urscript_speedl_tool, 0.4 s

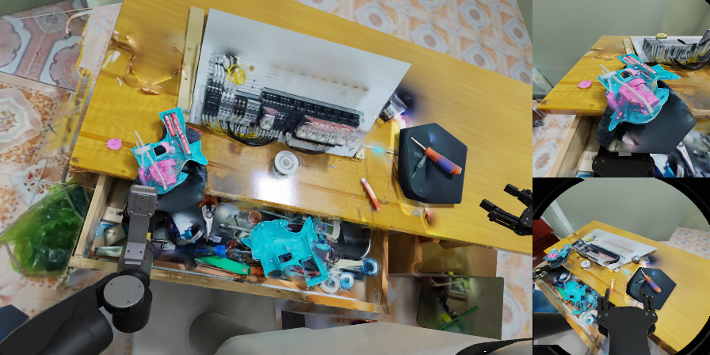R 589 444 154, -37 59 72, 90 3 44, 70. L -31 776 181, 4 61 79, 100 0 -5, 43. Camera 811, 28 91 31, 95 -30 0

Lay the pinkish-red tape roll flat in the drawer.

speedl(in_tool([0.000, 0.000, 0.000, 0.00, 0.00, 0.00]), a=5) # right
rq_move(0) # right
speedl(in_tool([-0.001, 0.025, 0.035, 0.04, -0.01, -0.04]), a=5) # left
rq_move(255) # left
